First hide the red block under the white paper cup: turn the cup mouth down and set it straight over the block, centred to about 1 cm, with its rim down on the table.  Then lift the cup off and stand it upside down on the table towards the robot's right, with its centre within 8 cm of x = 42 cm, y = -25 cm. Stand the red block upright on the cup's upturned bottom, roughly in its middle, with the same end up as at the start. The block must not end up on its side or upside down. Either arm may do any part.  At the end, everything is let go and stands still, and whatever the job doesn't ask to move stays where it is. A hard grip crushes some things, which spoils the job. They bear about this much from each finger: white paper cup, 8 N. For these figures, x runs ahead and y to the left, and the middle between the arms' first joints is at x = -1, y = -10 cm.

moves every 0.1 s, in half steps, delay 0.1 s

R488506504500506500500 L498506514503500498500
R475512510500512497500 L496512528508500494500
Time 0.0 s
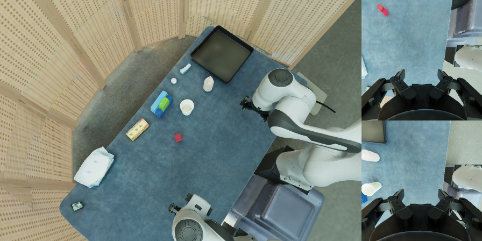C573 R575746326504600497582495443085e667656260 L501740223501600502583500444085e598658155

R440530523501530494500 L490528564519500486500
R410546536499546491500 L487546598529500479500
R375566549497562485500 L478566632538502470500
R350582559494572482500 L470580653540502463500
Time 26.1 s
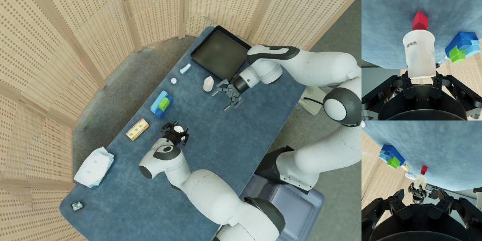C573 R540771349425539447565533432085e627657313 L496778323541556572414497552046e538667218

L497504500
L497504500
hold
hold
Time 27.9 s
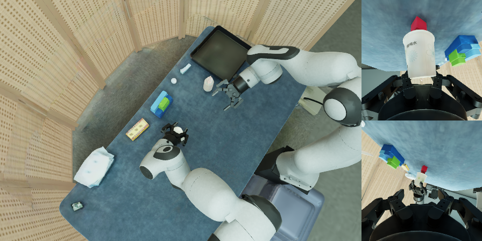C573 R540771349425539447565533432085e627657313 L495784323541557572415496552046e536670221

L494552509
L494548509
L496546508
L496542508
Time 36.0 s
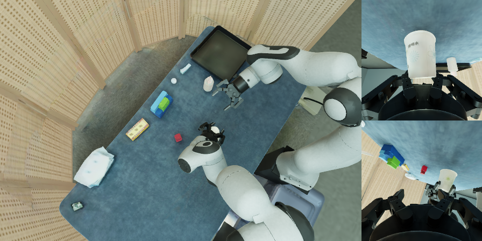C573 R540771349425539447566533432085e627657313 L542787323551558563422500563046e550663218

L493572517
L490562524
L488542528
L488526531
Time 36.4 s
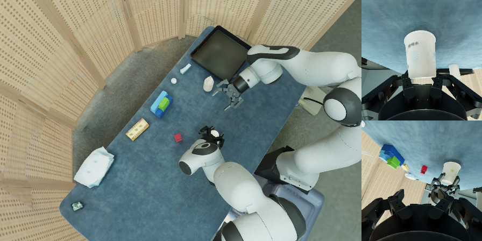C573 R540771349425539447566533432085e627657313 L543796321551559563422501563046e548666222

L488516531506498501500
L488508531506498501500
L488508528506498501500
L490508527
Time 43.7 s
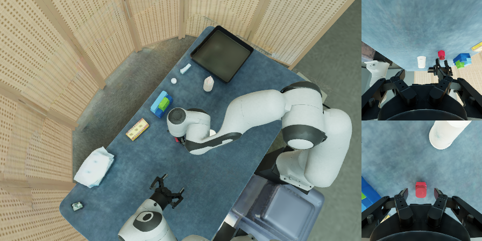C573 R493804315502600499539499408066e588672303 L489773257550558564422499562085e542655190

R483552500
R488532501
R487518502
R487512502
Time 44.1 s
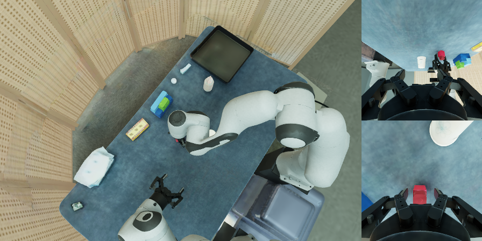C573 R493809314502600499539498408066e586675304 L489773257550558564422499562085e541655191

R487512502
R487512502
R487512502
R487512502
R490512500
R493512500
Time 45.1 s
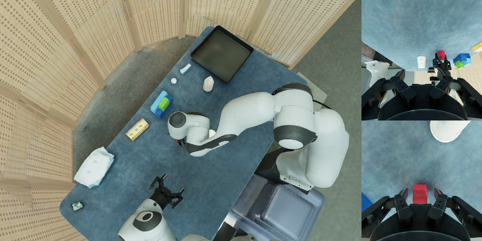C573 R492811314500600500538500408066e584676304 L489773257550558564422499562085e541655191

R497496502
hold
hold
hold
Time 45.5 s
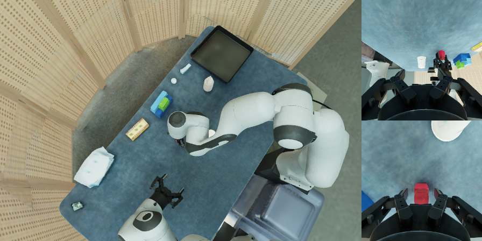C573 R492810315500600500538500407066e584676304 L489773257550558564422499562085e541655191

hold
R502500499502500499460
R502500499502500499460
R502500499499500498460
R502500499499500498460
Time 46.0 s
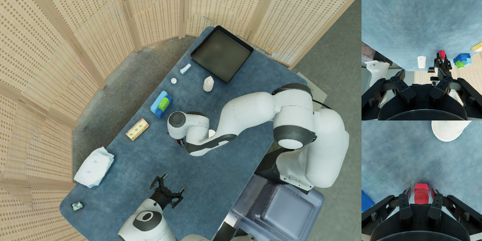C573 R492810315500600500538500408037e584676304 L489773257551558564422499562085e541655191

R502500499499500498463
R502500499499500498470
R502500499500500500470
R502500499500500500470
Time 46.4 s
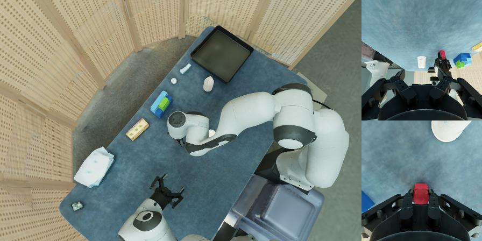C573 R492810315500600500538500408030e584676304 L489773257551558564422499562085e541655191

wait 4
R500488500
R500476500
R502442499
R502408499
R524370495
R545344494
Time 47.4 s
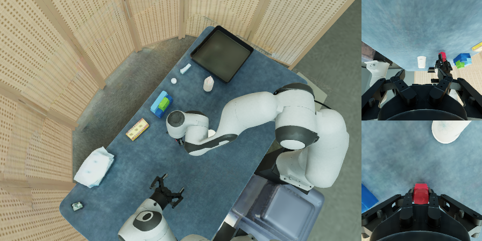C573 R491803315501600501538501407030e588672302 L489773257551558564422499562085e541655191

R593352492
R639374491
R682418489
R707454488
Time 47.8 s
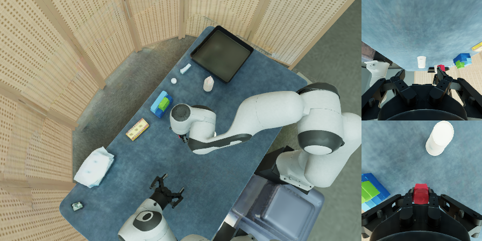C573 R501784315501600501537500407030e601661295 L489773257551558564422499562085e541655191

R697482488
R672496489
R625508491
R584518493499498506490
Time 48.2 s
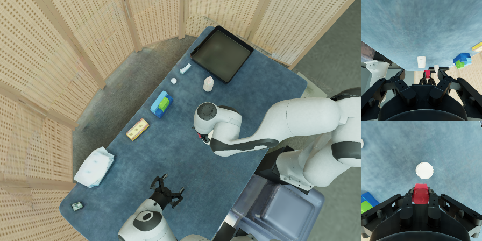C573 R525782314503600500537499407030e616653288 L489773257551558564422499562085e541655191

R548526498499498506490
R526532498499498506490
R516532501499498506490
R510532503
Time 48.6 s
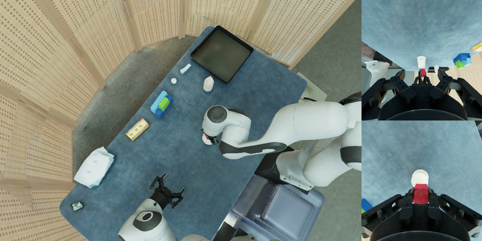C573 R530785313503600501538500407030e619652286 L489773257551558564422499562085e541655191

R508526504
R506518505
R507512507
R507508507
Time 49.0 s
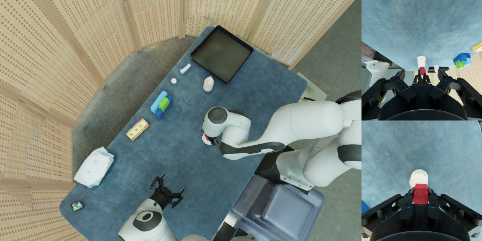C573 R531788312502600500538499407030e618652287 L489773257550558564422499562085e541655191

R507506507
R507506507
R507506507
R508504504
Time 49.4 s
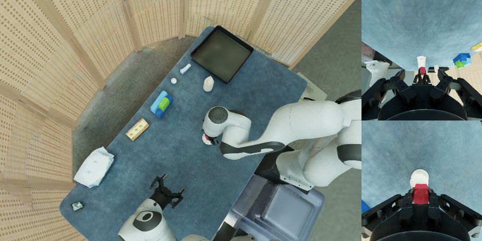C573 R531789313501600500538500407030e618652287 L489773257550558564422499562085e541655191

R506502501
hold
R499496496
R499496496
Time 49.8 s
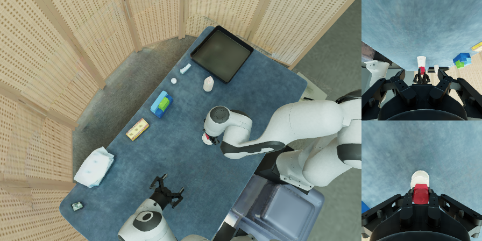C573 R531789313501600500538500408030e618652287 L489773257550558564422499562085e541655191

R499496498
R500496500
R501496502
R501496502
R501496502
R500496500
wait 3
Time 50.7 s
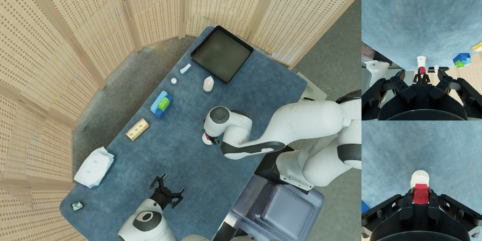C573 R531789313500600500539500408030e618652287 L489773257550558564422499562085e541655191

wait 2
R502490499
R502480499
R506470501
R509462506
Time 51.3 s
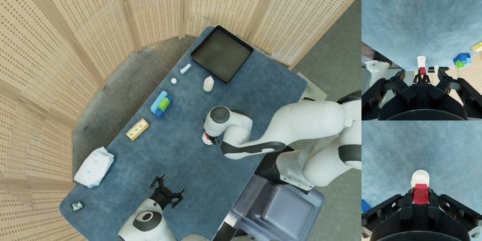C573 R531787314500600501538501408030e620652286 L489773257550558564422499562085e541655191

R514470509
R518480514
R517500513
R514516509
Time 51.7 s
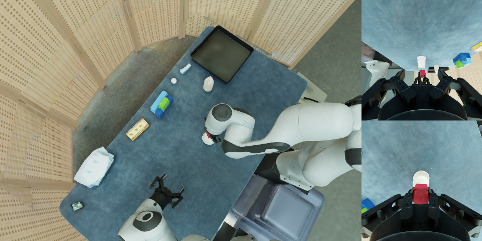C573 R532783315500600501538501408030e623651284 L489773257550558564422499562085e541655191

R510528503
R504534502
R497536502
R495536504
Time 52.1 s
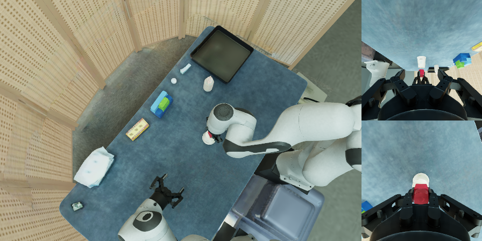C573 R534785315501600501538501408030e623651284 L489773257550558564422499562085e541655191

R494530505
R492524506
R492518506
R490516507
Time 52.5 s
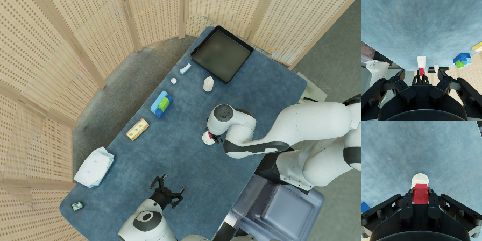C573 R535787315501600500538500408030e621651285 L489773257550558564422499562085e541655191

R491514509
R493514507
R494512505
R494506505
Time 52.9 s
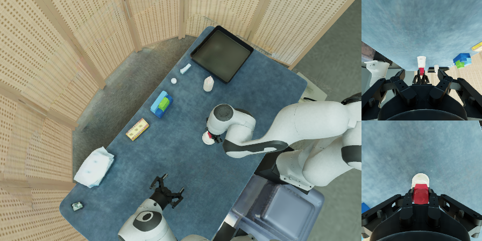C573 R534788315500600500538500407030e621651286 L489773257550558564422499562085e541655191

R492500503
R494496502
R496496501
hold
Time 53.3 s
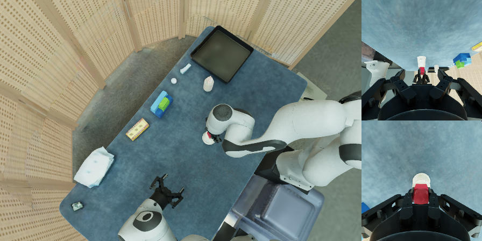C573 R534789316500600500538500408030e620652286 L489773257550558564422499562085e541655191

hold
hold
hold
hold
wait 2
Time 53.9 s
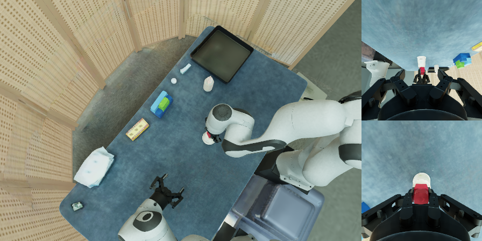C573 R533789316500600500539500408030e619652287 L489773257550557564422499562085e541655190

hold
hold
R500500500500502500540
R500502500500502500540
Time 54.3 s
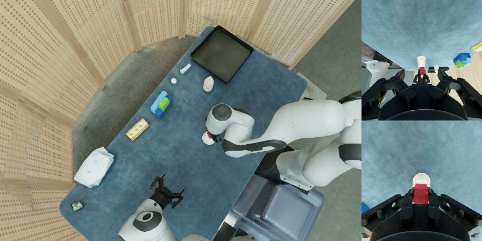C573 R533789316501600500539500408030e619652287 L489773257550557564422499562085e541655190

R500502500500502500540
R502502499500502500538
R500490497500502500526
R500478497500502500515
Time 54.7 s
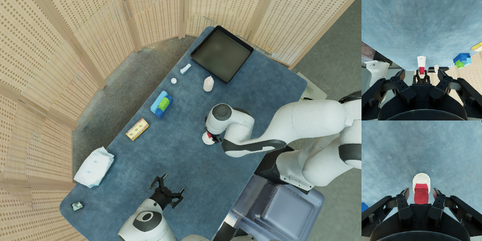C573 R534789316501600500539500408071e620652286 L489773257550557564422499562085e541655190

R500446497
R502414499
R504390499
R505376496
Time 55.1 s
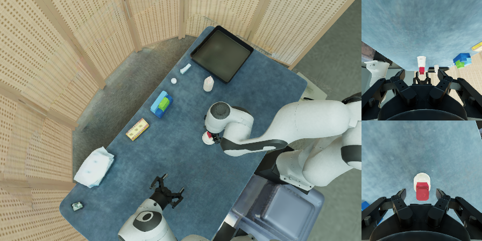C573 R533782317503600501538500408075e623651284 L489773257550557564422499562085e541655190

R519398509
R530424520496498505500
R543460538495498506500
R551484550494498505500
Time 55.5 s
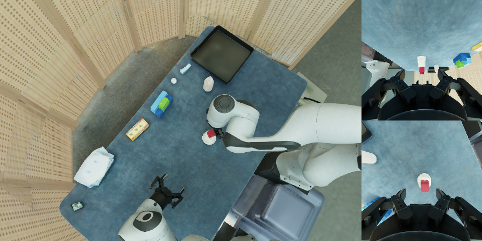C573 R535768321502600503538502407075e630650279 L489773257550557564422499562085e541655190

R544498537494500505500
R537504520495500504500
R524502500
R516500488
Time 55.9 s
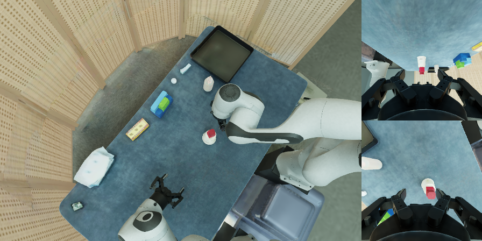C573 R539768327502600502537501407075e632649279 L489773257550557564422499562085e541655190

R512498486496498505500
R512498486496498505500
R512496489
R508496494
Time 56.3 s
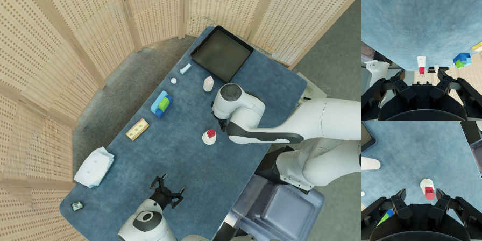C573 R540768326502600500538499408075e633649279 L489773257550557564422499562085e541655190

R504496499
hold
hold
R497504502
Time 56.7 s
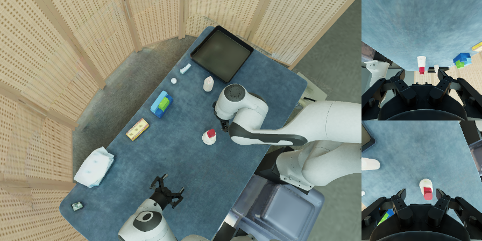C573 R541767326500600500538500408075e635649277 L489773257550557564422499562085e541655190

R496504501
R496504501
R496502501
R496502501
R496502501
R496502501
R496502501
R496502501
R496502501
R496502501
R496502501
R496500501
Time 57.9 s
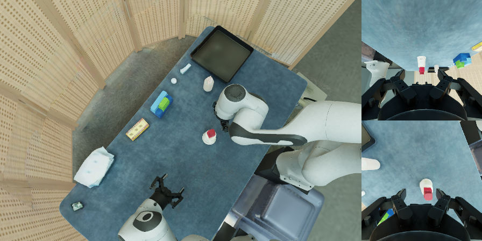C573 R541768326500600500538500408075e635649277 L489773257550557564422499562085e541655190

R496500501
R496498501
hold
hold
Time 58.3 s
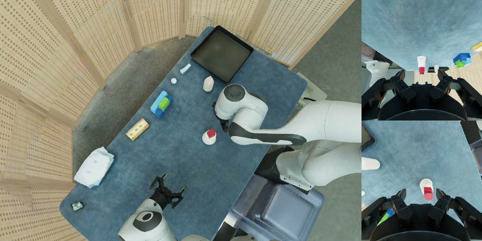C573 R540768326500600500538500408075e634649277 L489773257550557564422499562085e541655190

hold
hold
hold
hold
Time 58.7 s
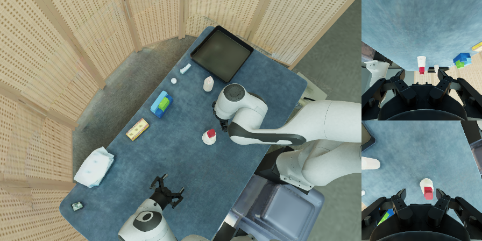C573 R540768326500600500538500408075e634649278 L489773257550557564422499562085e541655190

hold
hold
hold
hold
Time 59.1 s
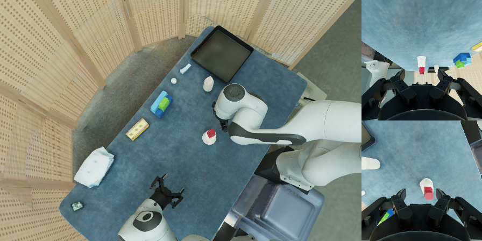C573 R540768326500600500538500408075e634649278 L489773257550557564422499562085e541655190

hold
hold
hold
hold
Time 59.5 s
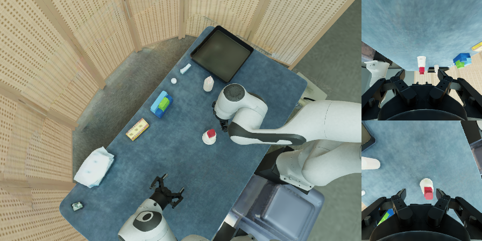C573 R540768326500600500538500408075e634649278 L489773257550557564422499562085e541655190

done
